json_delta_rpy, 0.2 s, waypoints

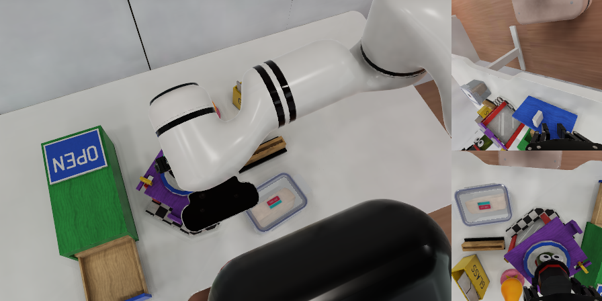R 355 40 191, 34 2 -94, -5 100 0, 61. L 144 290 73, 57 -58 -58, 22 78 -58, 21. Camera 99 56 767, 38 -15 -91, -36 -93 0

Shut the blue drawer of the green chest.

{"right": {"position": {"x": -2.7, "y": -1.3, "z": 9.7}, "rotation": {"roll": 0.0, "pitch": -0.1, "yaw": -0.1}, "grip": 0.99}, "left": {"position": {"x": 15.0, "y": -2.6, "z": -13.6}, "rotation": {"roll": -0.1, "pitch": -0.2, "yaw": -0.3}}}
